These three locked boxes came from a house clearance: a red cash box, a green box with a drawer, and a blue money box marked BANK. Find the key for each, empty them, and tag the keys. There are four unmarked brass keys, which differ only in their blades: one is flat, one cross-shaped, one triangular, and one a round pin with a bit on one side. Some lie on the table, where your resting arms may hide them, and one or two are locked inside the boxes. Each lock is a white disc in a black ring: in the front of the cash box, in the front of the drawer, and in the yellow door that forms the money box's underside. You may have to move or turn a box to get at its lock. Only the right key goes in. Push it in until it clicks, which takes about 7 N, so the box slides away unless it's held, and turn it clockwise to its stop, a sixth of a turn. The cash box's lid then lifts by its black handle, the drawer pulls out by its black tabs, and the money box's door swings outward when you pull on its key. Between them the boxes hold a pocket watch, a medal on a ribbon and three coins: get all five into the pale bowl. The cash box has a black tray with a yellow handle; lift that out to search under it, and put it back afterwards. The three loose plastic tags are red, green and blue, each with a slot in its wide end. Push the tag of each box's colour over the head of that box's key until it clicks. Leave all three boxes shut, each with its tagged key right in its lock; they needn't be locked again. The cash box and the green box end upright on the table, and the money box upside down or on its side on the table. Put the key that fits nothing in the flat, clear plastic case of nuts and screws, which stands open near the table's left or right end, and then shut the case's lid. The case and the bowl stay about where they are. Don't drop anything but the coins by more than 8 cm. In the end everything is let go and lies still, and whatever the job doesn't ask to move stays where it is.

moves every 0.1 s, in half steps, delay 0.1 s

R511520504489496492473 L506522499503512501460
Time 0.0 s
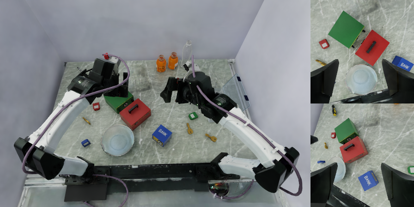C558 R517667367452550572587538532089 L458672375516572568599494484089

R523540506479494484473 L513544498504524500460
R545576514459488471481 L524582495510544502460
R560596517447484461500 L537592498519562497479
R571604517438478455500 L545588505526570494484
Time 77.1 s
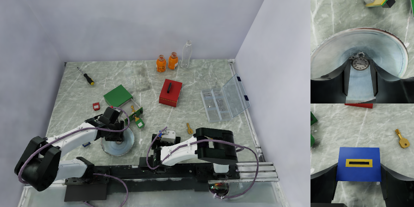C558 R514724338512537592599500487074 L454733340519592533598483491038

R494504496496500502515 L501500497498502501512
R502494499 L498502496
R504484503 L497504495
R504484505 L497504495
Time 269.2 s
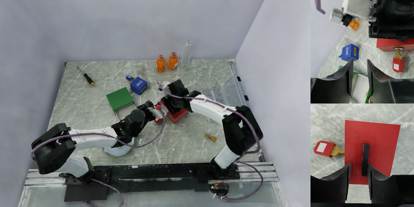C558 R522718377479584550571478567031 L493689371551521584567552447026

R526468539546522426493 L440602445395528478500
R531472540544522431493 L453598441401528480500
R533476540538520446494 L474586439414524484500
R529476532531518458500 L485576443425520488500
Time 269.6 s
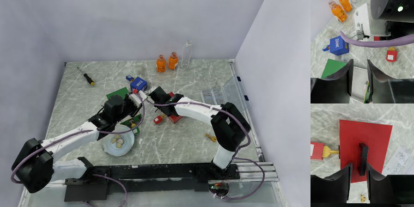C558 R524717379511576564559444558025 L482690372563533571567523430026

R516476523523512478500 L496574446439516494500
R503472519516508492500 L499574452447510501500
R501472520514506502500 L499574458456506506500
R499472521512506505500 L498572463460504509500
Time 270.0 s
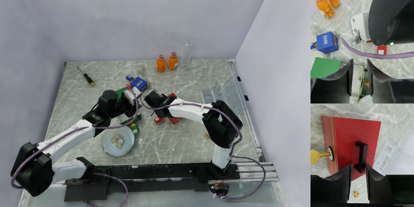C558 R526718379521572566553435554024 L482691369569536563564511424026

R497472521512506505500 L496568469464502509500
R497472521512506507500 L494566470465500511500
R497472521512506507500 L492564475468500511500
R494472523512506507500 L491558478472500511500
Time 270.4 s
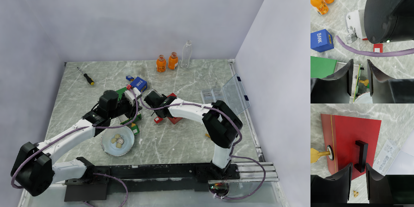C558 R526718379521572566552435554024 L483693367570539560563506422026

R493474521512504507500 L491548482480500510500
R493474521512504507500 L491532487487500506500
R494478519512504505500 L494516492493500504500
R495480518511504504500 L496510495
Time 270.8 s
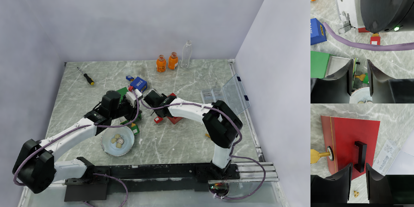C558 R526717379521572567554435554024 L482698365568547556563501422026

R496482515509502505500 L496508497
R498488510506502504500 L498504501
R502494504
R503496501
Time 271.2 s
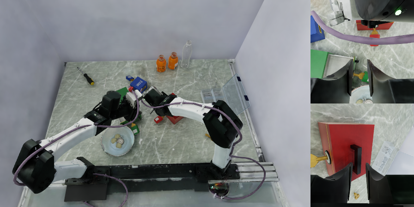C558 R525715381521569569556434550024 L482699364568549555562500422026

hold
hold
hold
hold
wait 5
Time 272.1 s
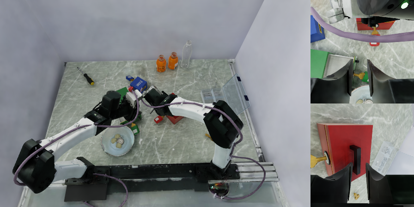C558 R525714382520569570556434549024 L482699365568548555563500422026

R501504497
R501504497
R501504497
R501504497 L499504498
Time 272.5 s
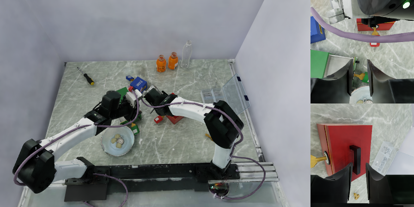C558 R525714382520569570556434549024 L482699365568548555563500422026

R498510501499500498494 L499504498
R495512507502500499494
R494516510504502500500
R492520511
R494520510
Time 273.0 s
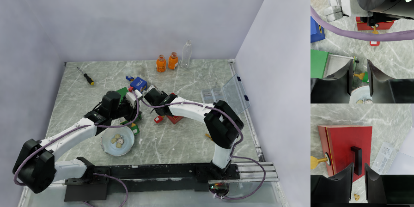C558 R524714382519568571557434548019 L482699365568548555563500422026

R496520506
R504510507490502507500
R510502511480502519500
R520488517465500537500
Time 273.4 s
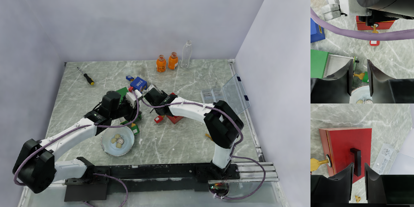C558 R524714383517569570560436549019 L482699365568548555563500422026

R527468523453500554500
R527454527444496568500
R521452525441492576500
R516468519442484582500
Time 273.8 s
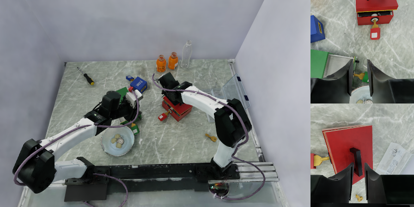C558 R532710390503583556575461553019 L482699365568548555563500422026

R512484510444480586500
R507500505448478590500 L517504507
R504512507450480594500 L535510512
R500526509453482595500 L570516524
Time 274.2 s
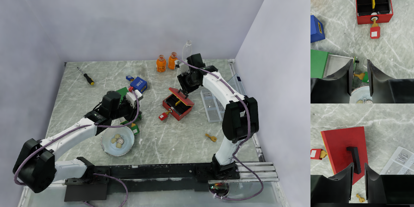C558 R542704397465586539583509555019 L483701365568550554562500422026

R499534507454486596500 L595512535
R495540503457488588500 L619500551507496496500
R488546499458488578500 L628484566512492492500
R480546492461488566500 L623476569513490489500
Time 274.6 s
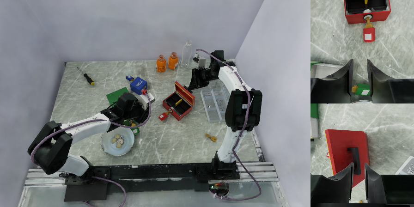C558 R549706403434569530573548549019 L497711367567555549559500419026

R475546486461486557500 L611476563513488489500
R472544478463486547500 L592476555511488490500
R472538476463488543500 L581474547509490491500
R474522475472490534500 L564472540507492492500
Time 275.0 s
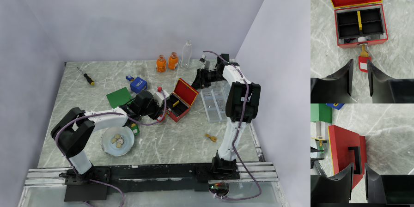C558 R549713404422559520561566543019 L512713374567554551560501420026

R476496483483492529500 L552470533507492492500
R499480485490494521506 L537468524507492492500
R519472484489494519506 L525468519507494492500
R537464484491496518505 L520468514505494493500
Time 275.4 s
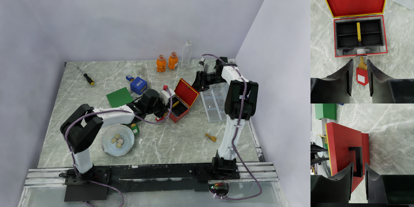C558 R550712402419557516558570542024 L516714376567553552561501421026

R547460482491496518500 L519466515505494493500
R534468479489494519500 L518468514505494493500
R518474478489494519500 L518468514505496493500
R497486481487492520500 L514474511504496494500
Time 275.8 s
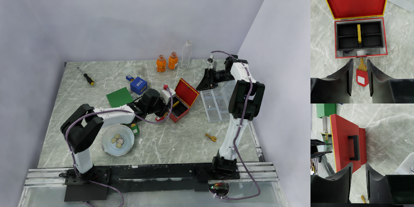C558 R559708402420557518559569542024 L517713377567552553562501421026

R484492481487494520500 L508484507
R481492489490494521500 L504494503
R480494492492496520500
R480494496492498520500
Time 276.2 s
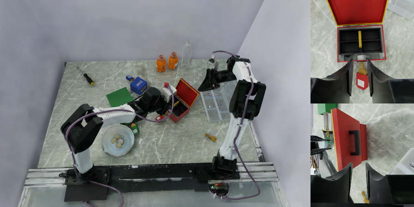C558 R561707400419557515558570542024 L519710378567550555563500423026

R481494498494498519500
R483494497493498517500
R486492498495498513500
R488488499498500510500
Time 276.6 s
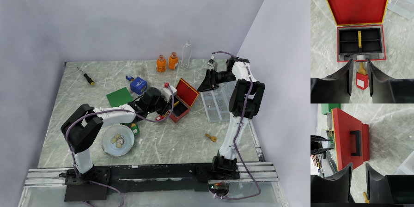C558 R559707400416553513553575540024 L519710378567550555563500423026

R491488500
R496492500
hold
hold
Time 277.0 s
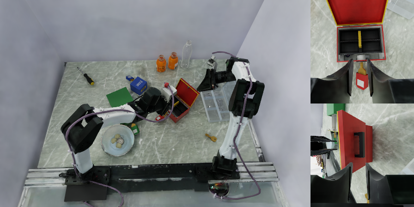C558 R558706400414550513551576540024 L519710378567550555563500423026

hold
L516510514500498500500
L531520527500494500500
L547536541500494500500
L551546544
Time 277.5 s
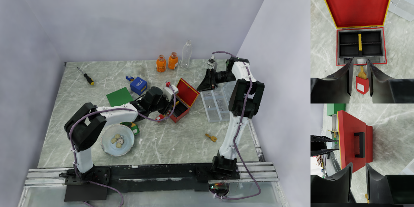C558 R558706400414550513551576540024 L523713381566550555564501423026

L549548545
L546542544
L538528537
L530518530503498496500
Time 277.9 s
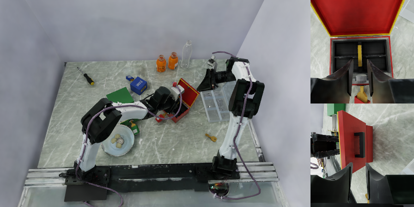C558 R558706400414550513551577539024 L530722388565552556565501424026

L517504516
L509496509
L504492503
L504492503
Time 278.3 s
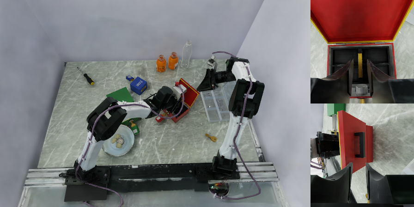C558 R558706400414550513551577539024 L532723389565551556565501424026

L502494504
L503494501
L501496502
R502504499
